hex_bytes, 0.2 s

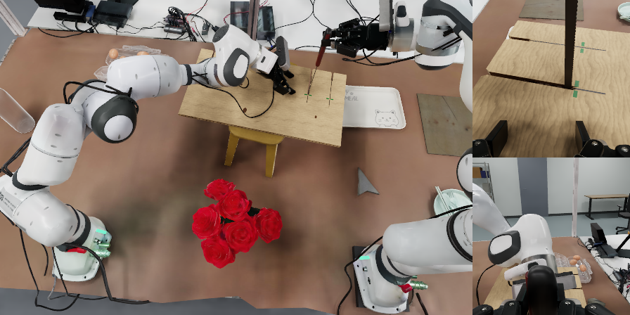R 283 701 744, -95 25 20, 21 0 98, 31. L 222 939 765, 74 68 0, 0 0 -100, 71. Camera 1196, 2 90 44, 100 -2 0

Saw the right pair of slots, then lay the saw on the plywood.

6F98608468237F8863FFF80080080080080080033F
